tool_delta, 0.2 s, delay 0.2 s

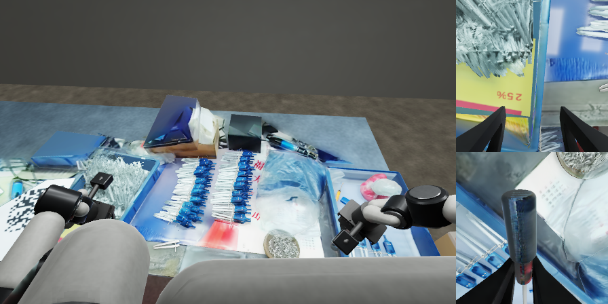R 309 634 273, -12 99 7, -64 -13 76, 15. L -393 602 319, -6 94 34, 97 13 -21, 50. Base. Camera 763, -3 73 69, 100 4 0

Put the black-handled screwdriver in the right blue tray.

R424488496495491559485 L500500500500500500500 B500500500
